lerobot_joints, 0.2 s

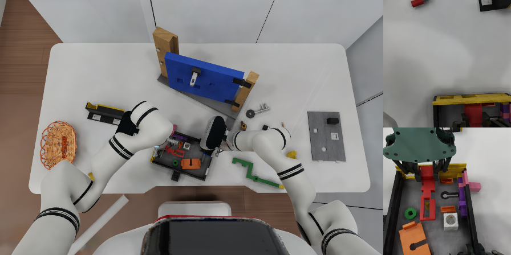R joints 20 125 -102 -78 -143 -69 128, 315 -32 24, 17 47 -87, 94 -34 -1, 8. L joints -44 -121 110 76 150 98 -297, 294 107 54, 0 1 -100, 95 -33 -1, 23. Camera 147 19 872, 25 -1 -97, -2 -100 1
{"right_j1.pos": 19.6, "right_j2.pos": 124.9, "right_j3.pos": -102.0, "right_j4.pos": -77.8, "right_j5.pos": -143.3, "right_j6.pos": -69.2, "right_j7.pos": 127.9, "right_grip.pos": 13, "left_j1.pos": -44.4, "left_j2.pos": -120.7, "left_j3.pos": 110.2, "left_j4.pos": 75.9, "left_j5.pos": 150.5, "left_j6.pos": 98.4, "left_j7.pos": -296.9, "left_grip.pos": 39}

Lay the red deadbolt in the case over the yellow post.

{"right_j1.pos": 19.6, "right_j2.pos": 124.9, "right_j3.pos": -102.0, "right_j4.pos": -77.8, "right_j5.pos": -143.3, "right_j6.pos": -69.3, "right_j7.pos": 127.9, "right_grip.pos": 0, "left_j1.pos": -44.5, "left_j2.pos": -118.5, "left_j3.pos": 114.8, "left_j4.pos": 75.3, "left_j5.pos": 146.9, "left_j6.pos": 95.2, "left_j7.pos": -302.5, "left_grip.pos": 0}
